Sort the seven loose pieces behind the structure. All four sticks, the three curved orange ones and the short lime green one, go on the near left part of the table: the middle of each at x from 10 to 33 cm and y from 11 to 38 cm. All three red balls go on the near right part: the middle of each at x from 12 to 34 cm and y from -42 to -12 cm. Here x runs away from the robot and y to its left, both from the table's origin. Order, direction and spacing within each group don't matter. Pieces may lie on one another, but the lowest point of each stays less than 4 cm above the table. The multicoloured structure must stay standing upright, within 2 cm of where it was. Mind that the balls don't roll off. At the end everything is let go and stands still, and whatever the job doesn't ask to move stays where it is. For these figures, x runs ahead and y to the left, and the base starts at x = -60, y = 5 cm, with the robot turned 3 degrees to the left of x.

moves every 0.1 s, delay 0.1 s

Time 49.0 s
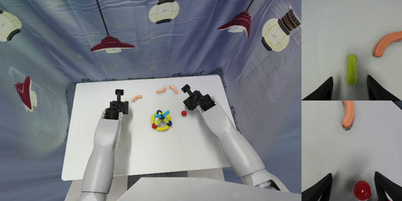C566 R555711351484584552577477560056e592646219 L454714344505580560600501490047e450649205 E500565

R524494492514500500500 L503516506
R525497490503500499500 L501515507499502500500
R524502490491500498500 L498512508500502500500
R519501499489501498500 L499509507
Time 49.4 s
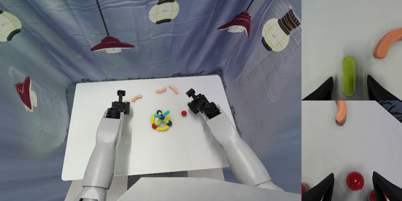C566 R561711347483579559577473558053e594646212 L455720346507580559599500487047e450650208 E500565

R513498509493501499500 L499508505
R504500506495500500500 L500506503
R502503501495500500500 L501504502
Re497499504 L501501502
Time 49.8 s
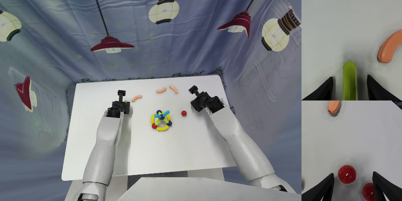C566 R565711349485584552577477560053e597645217 L455723348508580559599501486047e449650211 E500565

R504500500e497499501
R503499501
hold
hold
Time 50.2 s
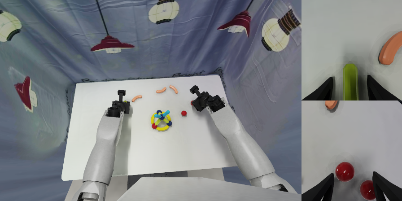C566 R566711349485585550577478560053e597645217 L455724348508580559599501486047e449650212 E500565

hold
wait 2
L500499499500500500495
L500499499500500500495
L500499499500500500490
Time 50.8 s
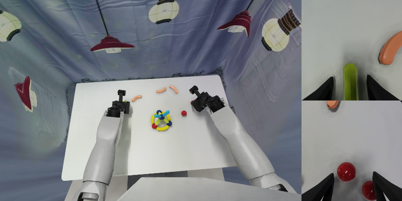C566 R566712349485585550577478560053e597645217 L455724348508580559599501486044e449650212 E500565

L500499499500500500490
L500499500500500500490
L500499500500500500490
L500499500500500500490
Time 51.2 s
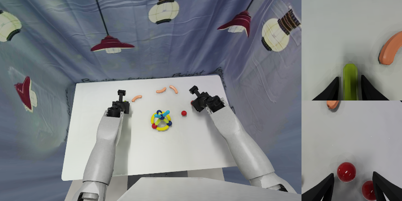C566 R566712349485585550577478560053e597645217 L455724348508580559599501486028e449650212 E500565

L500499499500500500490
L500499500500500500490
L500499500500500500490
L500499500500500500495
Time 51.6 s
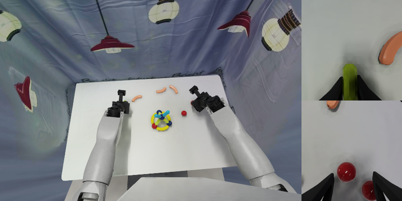C566 R566712349485585550577478560053e597645217 L455724348508580559599501486019e449650212 E500565

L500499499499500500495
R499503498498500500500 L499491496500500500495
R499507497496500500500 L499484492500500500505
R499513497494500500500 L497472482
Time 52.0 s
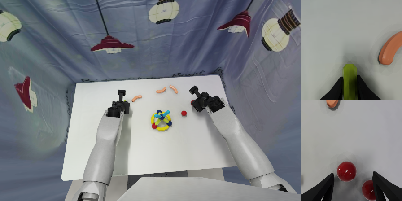C566 R566713348485586548577479561053e597645218 L455722348508580560599501486019e449650210 E500565

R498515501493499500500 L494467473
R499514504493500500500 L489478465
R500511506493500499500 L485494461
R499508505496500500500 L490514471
